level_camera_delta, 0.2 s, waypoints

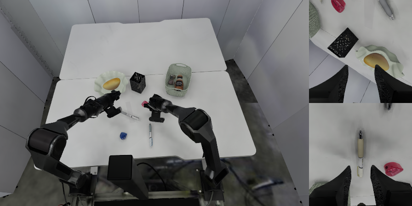R 6 916 516, 4 93 37, -100 0 9, 32. L -229 812 538, 21 66 72, -84 50 -21, 46. Camera 963, -1 86 52, 100 1 0

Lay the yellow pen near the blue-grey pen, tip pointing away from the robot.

R500500500500500500499 L500500500500500500501
